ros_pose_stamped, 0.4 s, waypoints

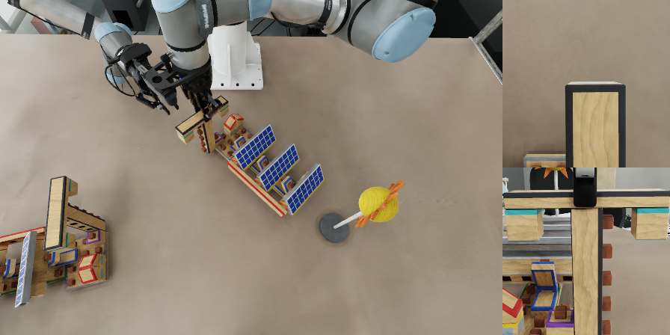R 295 -187 99, 73 61 -31, 65 -76 1, 31. L 397 -72 196, 0 0 -100, -74 -67 0, 31. Camera 800 5 697, -43 7 -90, 6 100 5
right_pose: {position: {x: 0.2953, y: -0.1873, z: 0.0992}, orientation: {x: -0.760, y: -0.282, z: -0.551, w: 0.197}}
right_gripper: {position: 0.0307}
left_pose: {position: {x: 0.3975, y: -0.0717, z: 0.1961}, orientation: {x: -0.915, y: 0.404, z: 0.000, w: 0.000}}
left_gripper: {position: 0.0314}

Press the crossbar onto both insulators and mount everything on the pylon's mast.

right_pose: {position: {x: 0.2953, y: -0.1874, z: 0.0990}, orientation: {x: -0.760, y: -0.282, z: -0.552, w: 0.196}}
right_gripper: {position: 0.0304}
left_pose: {position: {x: 0.3975, y: -0.0720, z: 0.1904}, orientation: {x: -0.914, y: 0.405, z: -0.002, w: -0.002}}
left_gripper: {position: 0.0447}
